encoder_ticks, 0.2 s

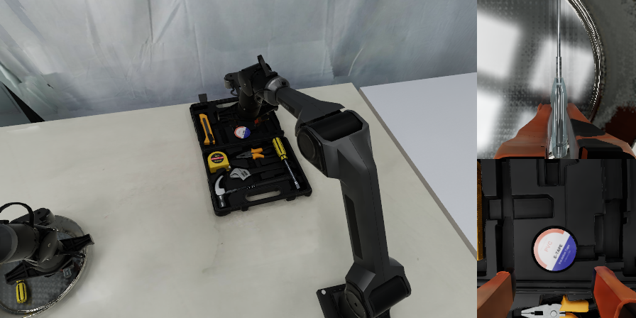R joints 13 130 -107 -5 53 15, 516 -177 92, 33 1 -95, 5 -100 0, 62. L joints -1 94 -26 20 18 -42, 225 305 23, 16 5 -99, 33 -94 0, 12. Camera -92 -15 717, 60 -15 -78, -21 -98 2
2199,3524,829,1987,2655,2216,62,2034,3116,1754,2279,2255,1572,12

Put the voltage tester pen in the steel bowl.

2199,3524,829,1987,2655,2216,64,2037,3119,1763,2293,2250,1563,0
